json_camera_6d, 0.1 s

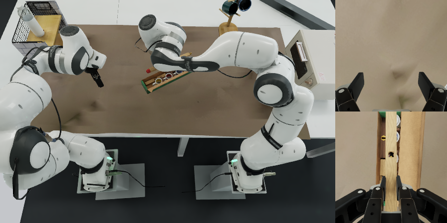R -22 -248 1068, 15 21 97, 53 81 -26, 18. L -362 -164 1073, 0 40 92, 49 80 -35, 85. Camera 1079, 0 -40 -92
{"right": {"position": [-0.022, -0.248, 1.068], "rotation": [0.834, -0.551, -0.013, 0.530, 0.808, -0.257], "gripper": 0.018}, "left": {"position": [-0.362, -0.164, 1.073], "rotation": [0.870, -0.451, 0.197, 0.493, 0.796, -0.351], "gripper": 0.085}}

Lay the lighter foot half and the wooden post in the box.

{"right": {"position": [-0.041, -0.256, 1.117], "rotation": [0.841, -0.541, -0.009, 0.509, 0.798, -0.322], "gripper": 0.000}, "left": {"position": [-0.362, -0.164, 1.073], "rotation": [0.870, -0.451, 0.197, 0.493, 0.796, -0.351], "gripper": 0.084}}
